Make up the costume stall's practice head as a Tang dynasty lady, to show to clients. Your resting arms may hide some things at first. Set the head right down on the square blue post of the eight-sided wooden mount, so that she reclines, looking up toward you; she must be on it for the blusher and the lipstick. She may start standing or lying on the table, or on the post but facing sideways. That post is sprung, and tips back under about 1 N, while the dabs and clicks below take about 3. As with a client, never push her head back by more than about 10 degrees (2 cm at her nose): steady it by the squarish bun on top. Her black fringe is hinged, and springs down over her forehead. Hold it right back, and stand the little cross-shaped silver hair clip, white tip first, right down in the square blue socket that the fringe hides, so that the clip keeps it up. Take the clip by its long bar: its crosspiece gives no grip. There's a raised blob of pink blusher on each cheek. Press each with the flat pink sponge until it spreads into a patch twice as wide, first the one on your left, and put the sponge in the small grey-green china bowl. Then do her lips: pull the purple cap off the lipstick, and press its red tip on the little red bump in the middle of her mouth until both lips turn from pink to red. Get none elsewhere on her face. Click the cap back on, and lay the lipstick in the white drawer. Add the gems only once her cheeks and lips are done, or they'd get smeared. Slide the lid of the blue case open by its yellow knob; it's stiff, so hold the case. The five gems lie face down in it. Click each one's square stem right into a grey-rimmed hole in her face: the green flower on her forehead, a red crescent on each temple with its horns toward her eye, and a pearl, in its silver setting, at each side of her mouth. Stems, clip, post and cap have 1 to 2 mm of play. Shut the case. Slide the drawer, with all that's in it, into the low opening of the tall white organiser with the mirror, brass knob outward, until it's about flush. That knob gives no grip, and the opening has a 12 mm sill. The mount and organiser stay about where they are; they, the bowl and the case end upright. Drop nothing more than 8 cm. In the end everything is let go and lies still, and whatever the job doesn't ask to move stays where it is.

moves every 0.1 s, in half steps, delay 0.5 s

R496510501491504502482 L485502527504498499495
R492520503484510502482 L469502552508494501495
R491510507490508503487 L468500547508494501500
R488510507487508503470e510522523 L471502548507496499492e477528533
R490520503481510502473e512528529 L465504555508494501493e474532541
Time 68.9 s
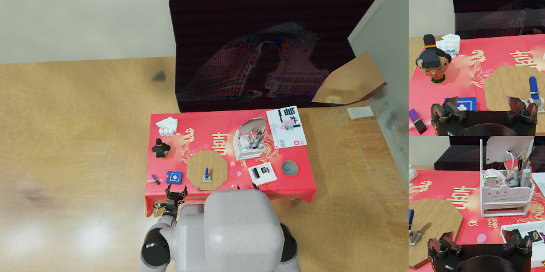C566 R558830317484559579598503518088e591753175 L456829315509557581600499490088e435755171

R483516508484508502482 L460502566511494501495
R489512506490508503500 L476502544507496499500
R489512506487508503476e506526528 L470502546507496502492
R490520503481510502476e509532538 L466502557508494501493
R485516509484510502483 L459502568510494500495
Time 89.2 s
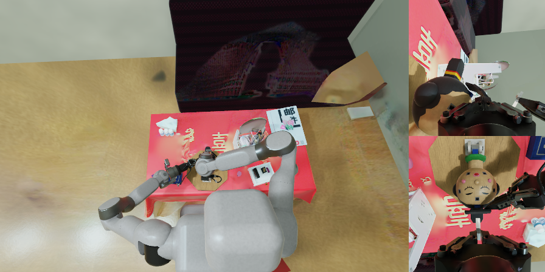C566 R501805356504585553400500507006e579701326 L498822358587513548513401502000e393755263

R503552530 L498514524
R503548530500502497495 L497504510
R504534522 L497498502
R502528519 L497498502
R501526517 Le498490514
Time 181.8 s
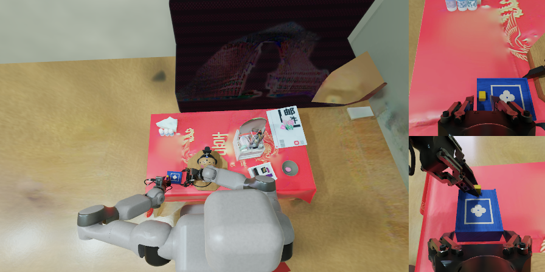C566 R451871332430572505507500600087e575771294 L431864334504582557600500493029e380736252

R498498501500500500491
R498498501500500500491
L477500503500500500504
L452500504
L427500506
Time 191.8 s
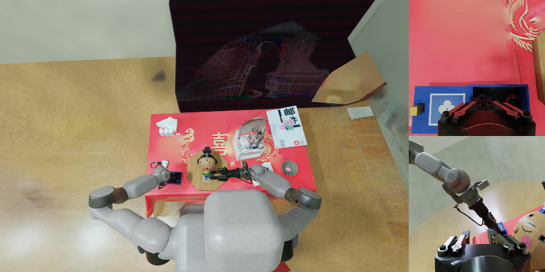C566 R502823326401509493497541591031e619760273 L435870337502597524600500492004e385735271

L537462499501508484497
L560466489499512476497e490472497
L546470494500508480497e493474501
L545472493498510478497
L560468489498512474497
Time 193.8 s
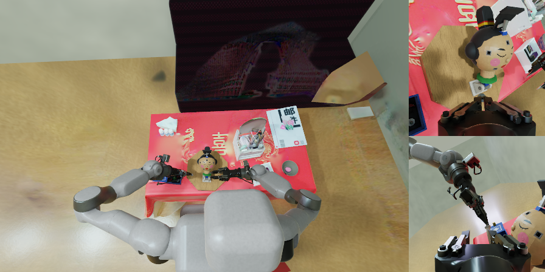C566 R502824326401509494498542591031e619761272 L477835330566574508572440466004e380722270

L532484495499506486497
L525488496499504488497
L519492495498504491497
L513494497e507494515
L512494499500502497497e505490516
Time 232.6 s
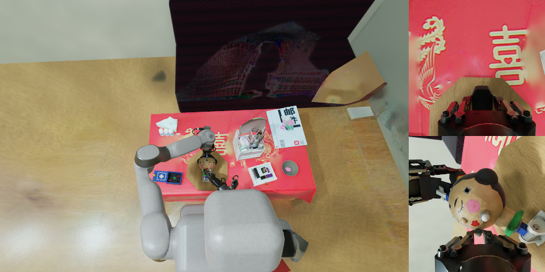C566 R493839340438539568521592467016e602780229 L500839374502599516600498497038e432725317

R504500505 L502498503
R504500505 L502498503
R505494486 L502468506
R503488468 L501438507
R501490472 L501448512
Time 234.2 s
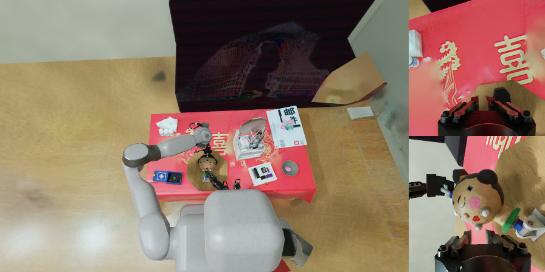C566 R496836336439538570522592468024e605777225 L489821378497596528596511473013e421714315

R487500487 L459522471498524504500e484460492
R487500487 L449526464496522505500e487450493
R490500490 L444522467495522506500
R492500493 L449524464492520506500
R496500495 L447526461492518506500
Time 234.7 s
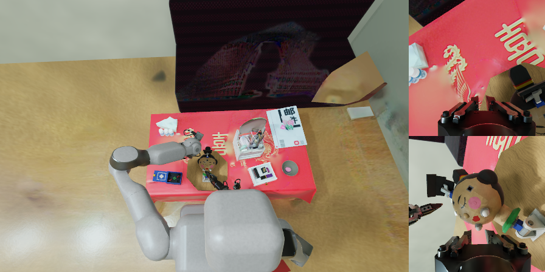C566 R496836336439538570522592468024e605777225 L479827371500594533586517451013e411708310

L471512479495512504500e509462505
L468514479494510502500e519458511
L462518477495516504500
L446532463492516506500
L472518476494510502500
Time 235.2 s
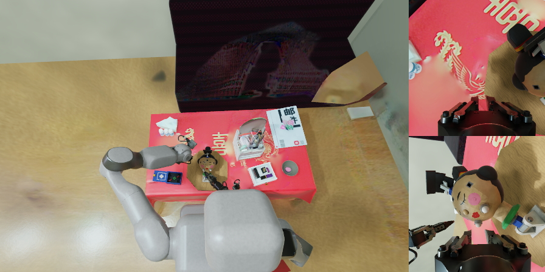C566 R495836334438538569522592468024e605777225 L466835360501596527573517434013e407702307

L473518478494508502500e519476511
L464528470493512501500e523476513
L449534464491514505500
L465520481495508504500
L472520481496508501500
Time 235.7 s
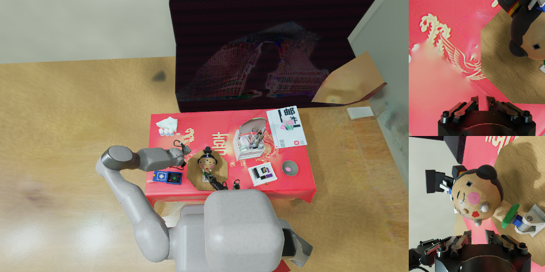C566 R494836334438538569522592468024e605777225 L457842352501598520566514426013e408697308

L465530469492512499500e509500505
L452540458488510501500e511504507
L468522479495508504500
L478518484496506501500
L480522480494508499500
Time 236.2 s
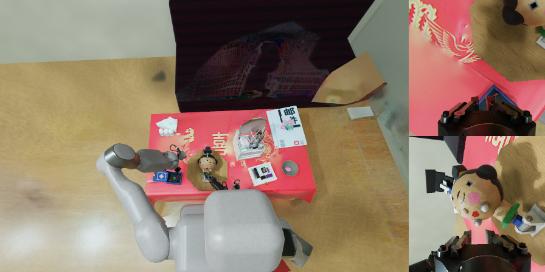C566 R494836334438538569522592468024e605777225 L450848344502599513558510419013e410695309

L473524478494508502500
L478518482496506501500
L486514488497506500500
L489510493
L491508495497502500500
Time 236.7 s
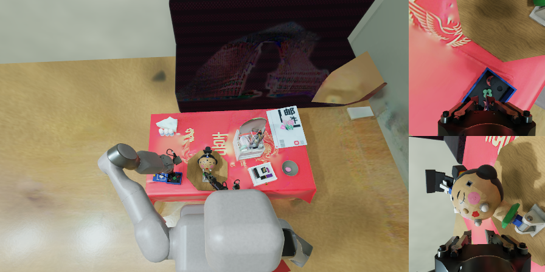C566 R494836334438538569522592468024e605777225 L441856335501600506552504415013e411697310

L492506496497504500500e509500505
L492506499
L493506498
L493506498500504500500
L493506498
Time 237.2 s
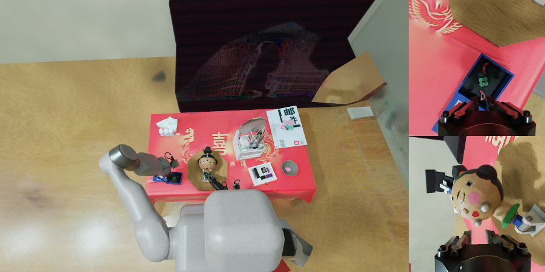C566 R494836334438538569522592468024e605777225 L437860331501600502549501413013e411699310

L497502502
L502498506
L502498506
L502498506
L502498506
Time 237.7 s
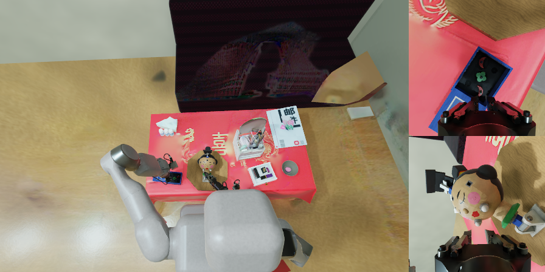C566 R494836334438538569522592468024e605777225 L435862329500600501547500412013e412699310

L502498506
L502498506
L501498504
L501498504
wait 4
R500484500509494498515 L500516500498502501500
R501468502518488496515 L500532500498506501500
R504458505526484495511 L502538496
R505450506531480494500 L501534494
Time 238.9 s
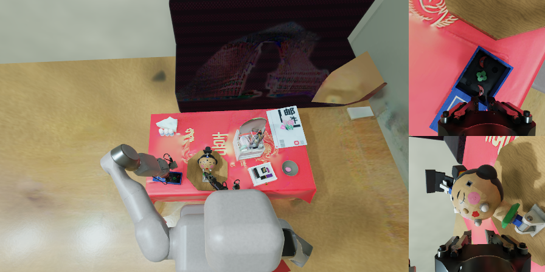C566 R494836334438538569522592468024e606777225 L435862329501600501546500411013e412700311

R505460504529480492500 L500530497
R505466506531480491500 L500530497
R504476505529478492500 L501518494
R508480507529480492500 L501508494e494510495
R509484505531480491500e513492520 L502502496499500498488e494504495
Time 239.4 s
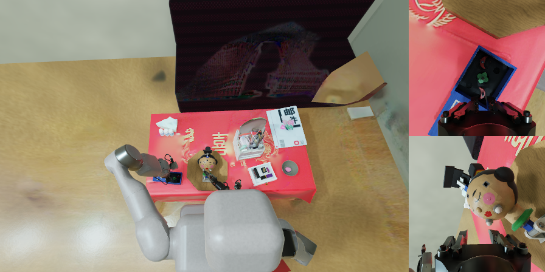C566 R495828334431529567527595487039e610774228 L435867330500600500544500410013e414704312

R508484504531480491500 L501502494499500498488
R510486510531482491500 L499502496500500500495
R509484511532480493500 L498504497
R509488508531480491500 L499494496
R510490510531482491500 L499482496
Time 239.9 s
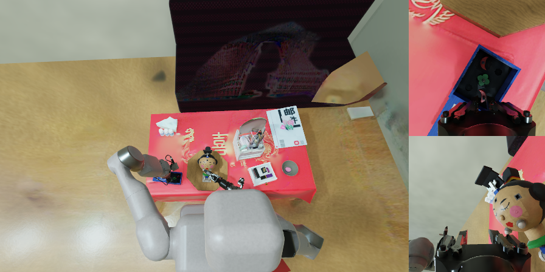C566 R495820334420515558533592521039e617771234 L435871330501600500544500410006e414708312

R509486508531480494500 L504460495
R509488508531480491500 L509446495
R509490511531482491500 L513434497502504499497
R506488508528482494500 L512430499505506496497
R506494508519490495500 L506450498505504496497e476460478
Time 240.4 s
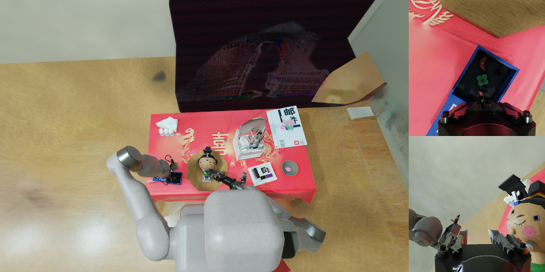C566 R496815334411506545531579552039e619769242 L436869330501600500544500410004e413705311

R507492509521488494500 L519464498512514493497e474474477
R505490504528482494500 L536468500520522490497
R510484513532482493500 L542466495520526487497
R507488509531480491500 L539468495520526487497
R507486509532480493500 L535470496522524486497
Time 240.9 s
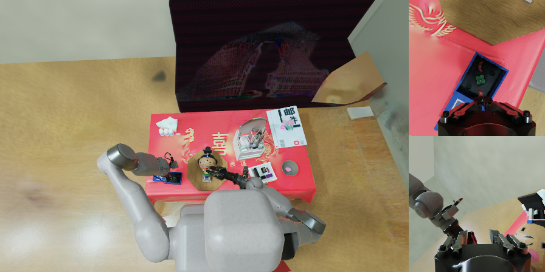C566 R498811335405502531525562574039e620767250 L438854330503600503541502409004e409694308

R509484511532480493500 L535470496522526486497
R506486508532480493500 L531472494520526487497
R505482509532480493500e491498530 L532472495520526487497e473498475
R503482508531482494500 L530474497522524486497e473502475
R504478512531482494500 L530474499522524486497
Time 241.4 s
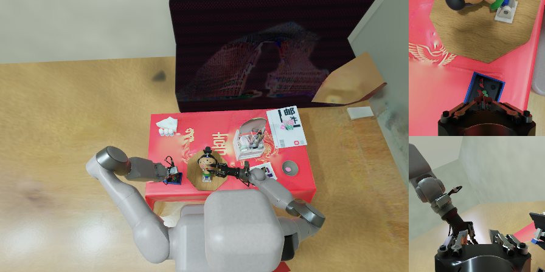C566 R499808335401502513512537592039e620766258 L448846332517596522520518404004e404689303

R506486511524486494500 L528476496520524487497
R503488510516492498500 L527474499521524488497
R500496503507496499500 L527476499523524487497
R497498502 L529476498522526486497
R498500501 L523480497520526487497
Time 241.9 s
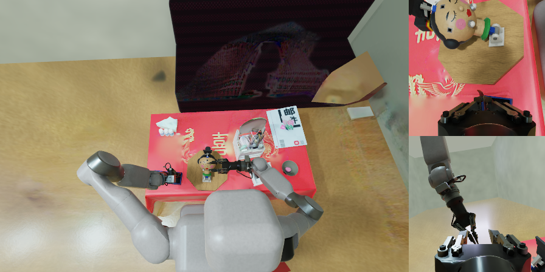C566 R500804335400508495495510599039e618765265 L457838333536587535500537407004e398688298

L523480500521524488497e486518488
L523480500521524488497e486522488
L527478502522524486497
L526478505522524486497
L527480502523524487497
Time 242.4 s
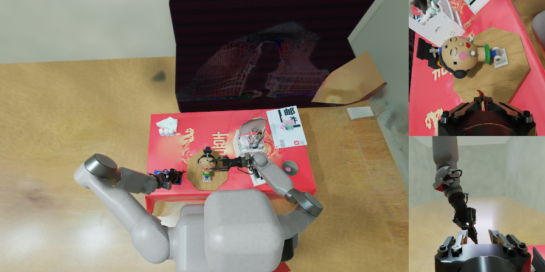C566 R501803336401510491492504600039e618764269 L466829334556572540484557420004e396689295

L528478504523524487497
L530478502520526487497
L530478502523526487497
L529476505523526487497
L531476504522526486497
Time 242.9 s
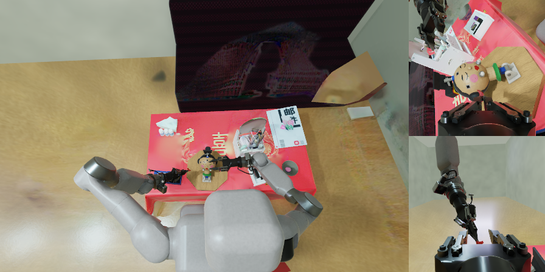C566 R501803336401510491492503600039e618764269 L474822334574555539476575439004e394694295

L533474507523526487497e509528511
L534476504523526487497e509528511
L534474504522524486497
L521488504512514493497
L517490502509510495497
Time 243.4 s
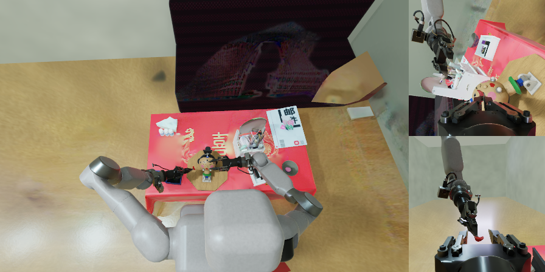C566 R500803336401510491492503600039e618764269 L482814334588537528474589463004e396699297

L519486498512512493497
L521486501512512493497
L516492501508510494497
L511494501505508496497
L510496500505506496497
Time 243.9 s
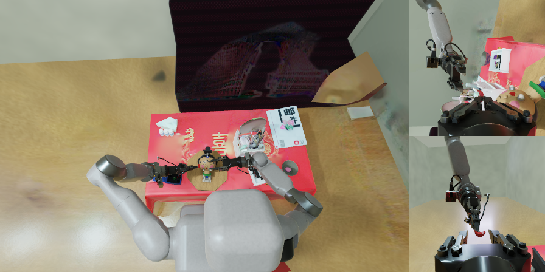C566 R500803336401510491492503600039e618764269 L489808334595526517478596482004e399704300

L512492499505506496497
L513494497506508498497
L513492500508508497497
L508494501503504498497e498508497
Le492508493
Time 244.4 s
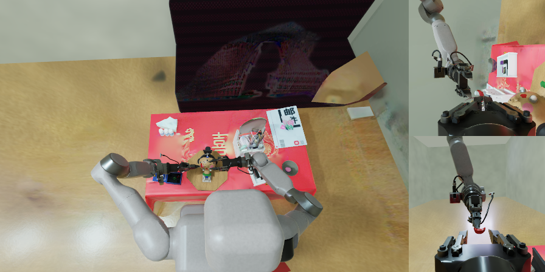C566 R500803336401510491492503600039e618764269 L492805335598520511481598491004e401706302

hold
L502502496
L502502496
L500502497
hold
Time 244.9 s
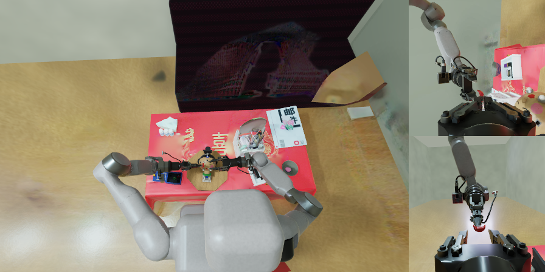C566 R500803336401510491492503600039e618764269 L494803335598518507483598496004e402707303

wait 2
R488500501503500500495
R480500503504500499495
R478500502
R483500501
R487500500500500500500
R487500500
R486502498
R485500497
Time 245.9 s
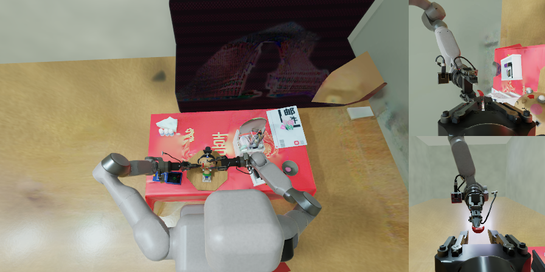C566 R498803336401510492492501600035e617765270 L494803335598518507483598495004e402707303

R490500497
R493500498
R494500499500500500484
R497500500500500500484
R499500498500500500489
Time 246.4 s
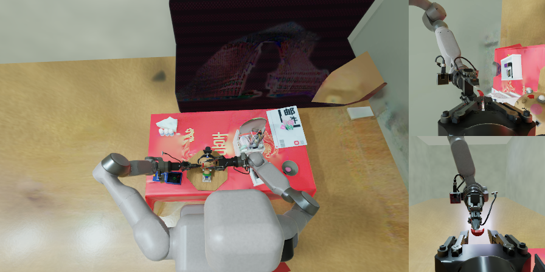C566 R494803336401510492492501600035e615766270 L494803335598517507483598495004e402707303

R500500500500500500494
R500500500500500500494
R500500500500500500494
R500500500500500500504
hold
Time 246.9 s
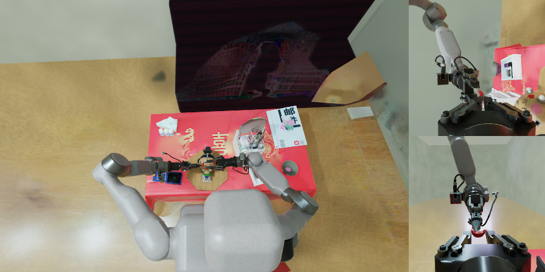C566 R494803336401510492492500600025e615766270 L494803335598517507483598495004e402707303

hold
hold
L502500499500500500514
L502500499500500500509
L500500500500500500506
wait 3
L474500505501500502500
L447498511502502503500
R506506501505502494500 L454514538507502512536
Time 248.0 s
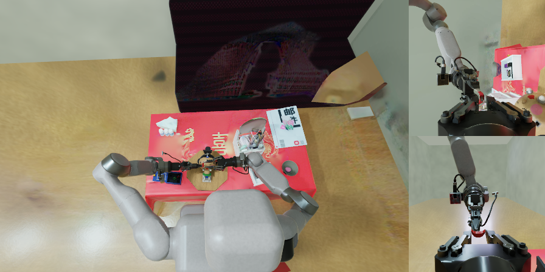C566 R494803336401510492492500600025e615766270 L495803335598517507483598495013e402707303

R511512504509504488500 L479526564510504520536e509496508
R515514503507504487500 L495526572512506521526e519500518
R515516503509504483500 L496524576513506520517
R517518502512504480500 L497528571513508520510
R517514502512504480500 L496528574513508520506
R510508500507502489500 L497516545507504512500
R510508500507502489500 L500520543507502512500
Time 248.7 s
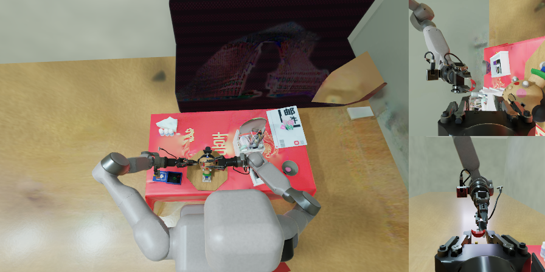C566 R495805337402517495494496600025e618764270 L487808344596529504471596501047e403706304

R515516503512504483500 L501532553508504517500
R518518504512504480500 L506532566509506518500
R517518502512504480500 L515538562508504517500
R517516502512504480500 L522546554507504515500
R518514501512504480500 L528546546505504514500
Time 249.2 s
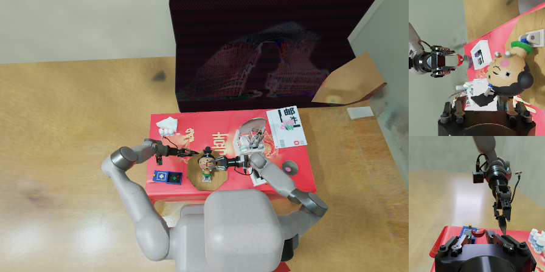C566 R499810339405531501497487599025e623759268 L487815357591542502458590510057e412708310

R520518502514504479500 L539546533505500509500
R521520504514506476500 L548546519
R516516501511504481500 L539538505
R516516501512504480500 L536530500
R525524506518506474500 L534528499
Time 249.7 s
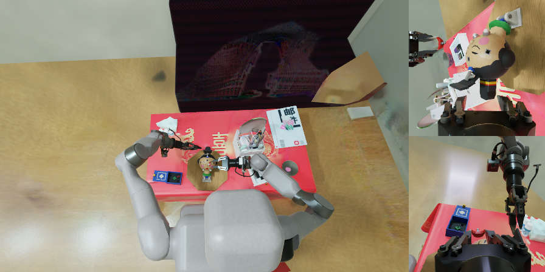C566 R505815341413548510498476597025e627755266 L491826371583555501446582518057e422713315

R525524503519506472500 L532520495
R525524503518506474500e503500488 L519514495
R514514499511504484500e500504490 L507504502
R508508501510504487500 L504502502
R513512507511504484500 L504500502
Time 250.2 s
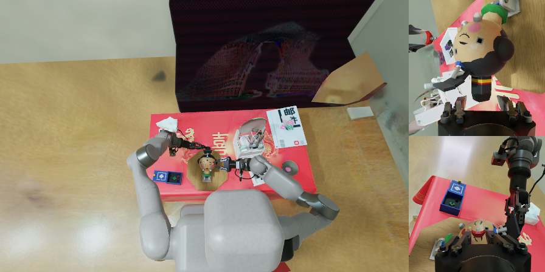C566 R512821344428565524496461592025e630752264 L503836373583556502444581518057e430721317

R508514501509502485500 L504502502e492502496
R508508504507502489500 Le489502496
R496506501 L500500503501498502481
R491508505502502499500 L497498502501500502481
R491510507500502497500 L500494503500500500487
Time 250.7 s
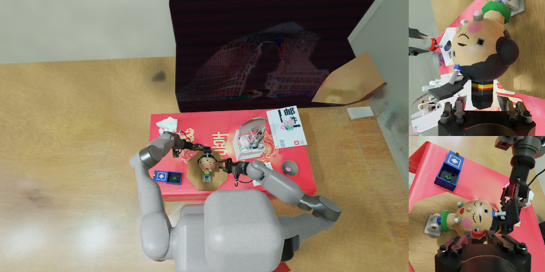C566 R516826345439572533492453588025e631752263 L504837372583556502444581518057e431723318

R494512505 L498496504
R496508505502500499500 L499496506
R500504503 L499496506
L498498504502500499507
L498498504
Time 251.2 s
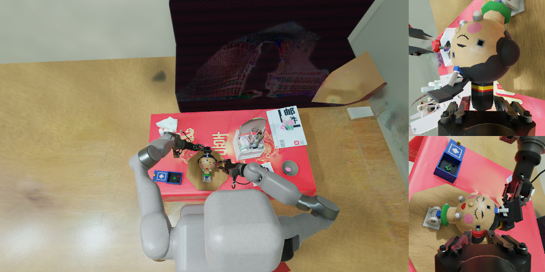C566 R516828346444574536491451587025e630753264 L505838372582557502444581519041e430724317

L499498506
L499498506
L499498506
L499496506
L498496504
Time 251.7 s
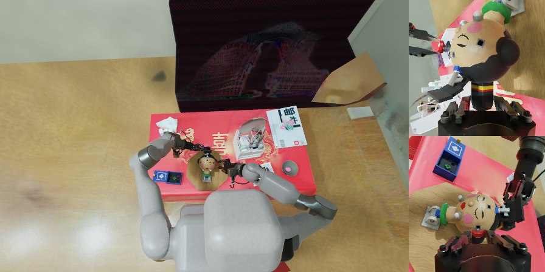C566 R515829346444574537491450586025e629754265 L505837372582557502444581519041e430723317

L498498504
L498496504
L498496504
L498498504
L498498504
L498496504
L498496504
R497502502 L498498504
R495504504 L498498504
R495506504 L498496504
R494508502 L498496504
R494508502 L498498504
R495506504 L498498504
R495506504 L498496504
R494506502 L498496504
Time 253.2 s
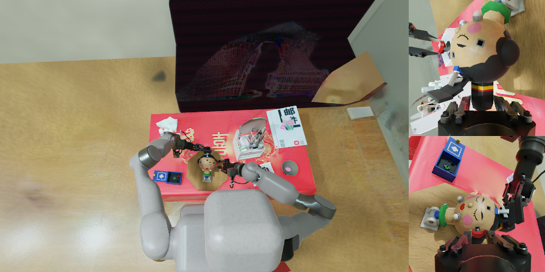C566 R514829347444574537491450586025e628755265 L505838372582557502444581519041e430724317

R496504501 L498498504
L498498504
L498496504
L498496504
L498498504
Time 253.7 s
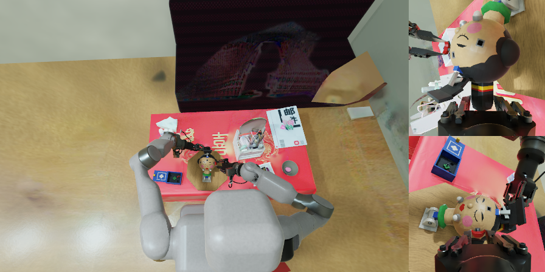C566 R513831347444574537491450586025e627756266 L505838372582557502444581519041e430724317

L498498504
L498496504
L498496504
L498498504
L498498504
L498496504
L498496504
L498498504
R496502501 L498498504
R491506502 L498496504
R490508503 L498496504
R490508503 L498498504
R494504502 L498498504
L500496503
L501496504
L501496504
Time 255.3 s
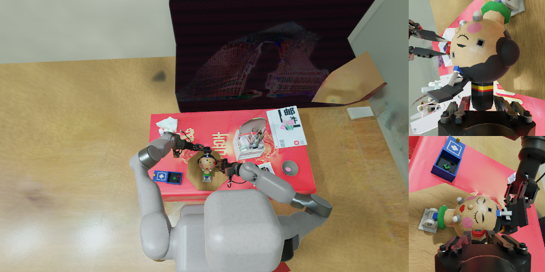C566 R511832348444574537491450586025e626757266 L505838372582557502444581519041e430724317

L502496503
L502496503
L502496503
L502496503
L502496503
L502496503
L501496502
L501496502
L501496502
R499500498500500500514 L501496502500500500516
R499500498500500500509 L501496502500500500516
R500500500500500500505 L498498501500500500511
L498504497
L498506497
R504500502 L498506497
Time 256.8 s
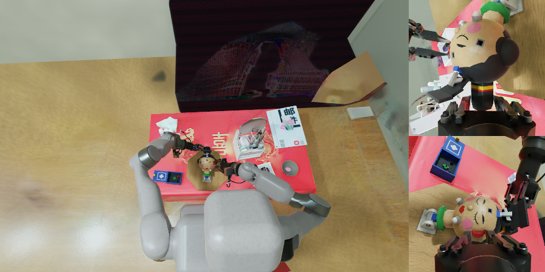C566 R510832348444574537491450586028e625758267 L505837372582557502444581519045e430724317

R504500502 L496506495
R519484495 L474488500
R533470487 L450470504
R523476490 L455478507
R510484490 L453502486503496510500
